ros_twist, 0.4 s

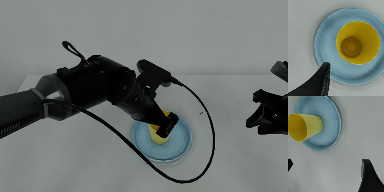R 273 -203 181, 22 37 -90, -27 -86 -42, 25. L 316 28 159, 36 -32 -88, -66 -75 0, 99. Camera 2 43 562, 69 1 -73, 1 -100 -1

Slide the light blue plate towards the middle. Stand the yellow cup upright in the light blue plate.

right_twist: {linear: {x: 0.000, y: 0.000, z: 0.000}, angular: {x: 0.00, y: 0.00, z: 0.00}}
right_gripper: {position: 0.026}
left_twist: {linear: {x: 0.000, y: 0.001, z: 0.001}, angular: {x: 0.00, y: 0.00, z: 0.00}}
left_gripper: {position: 0.100}
